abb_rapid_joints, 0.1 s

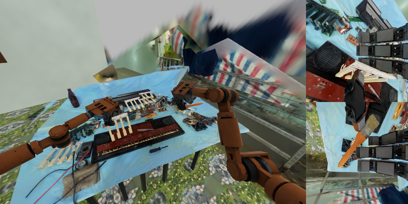R joints 156 -95 -90 -71 14 65 -46, 702 -228 202, -19 -49 -85, -87 48 -8, 13, tips -137 -56 127, -142 -98 115, -84 -96 111, -64 -122 100. L joints -140 -39 -27 95 -140 8 -94, 646 287 115, -6 11 -99, 96 27 -2, 11, tips -135 68 120, -111 83 115, -84 105 113, -62 130 103. Torso joints 359. Base. Camera 80 0 609, 86 0 -50, 0 -100 -1
T_ROB_R: MoveAbsJ [155.7,-94.8,-90.1,-71.4,14.3,64.9,-46.0], vmax, fine, tool0;
T_ROB_R: g_MoveTo 12.6;
T_ROB_R: Set_thumb [-137.1,-55.9,127.3];
T_ROB_R: Set_index [-141.9,-97.9,115.2];
T_ROB_R: Set_middle [-84.0,-96.2,111.2];
T_ROB_R: Set_ring [-63.7,-121.6,99.6];
T_ROB_L: MoveAbsJ [-140.4,-39.3,-27.4,94.9,-140.0,8.2,-93.9], vmax, fine, tool0;
T_ROB_L: g_MoveTo 11.3;
T_ROB_L: Set_thumb [-135.1,68.4,119.8];
T_ROB_L: Set_index [-110.7,82.9,114.6];
T_ROB_L: Set_middle [-83.7,104.8,113.4];
T_ROB_L: Set_ring [-61.8,130.0,102.9];
Set_torso [358.5];
Set_base [0.0,0.0,0.0];

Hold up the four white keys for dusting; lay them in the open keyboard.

T_ROB_R: g_MoveTo 10.6;
T_ROB_R: Set_thumb [-137.1,-56.0,127.1];
T_ROB_R: Set_index [-142.8,-98.8,115.9];
T_ROB_R: Set_middle [-83.7,-95.9,111.0];
T_ROB_R: Set_ring [-63.4,-121.3,99.5];
T_ROB_L: MoveAbsJ [-140.0,-39.5,-27.9,94.5,-139.8,7.7,-93.9], vmax, fine, tool0;
T_ROB_L: g_MoveTo 10.1;
T_ROB_L: Set_thumb [-135.1,68.2,120.0];
T_ROB_L: Set_index [-111.5,83.7,115.3];
T_ROB_L: Set_middle [-83.0,104.1,113.1];
T_ROB_L: Set_ring [-61.2,129.3,102.6];
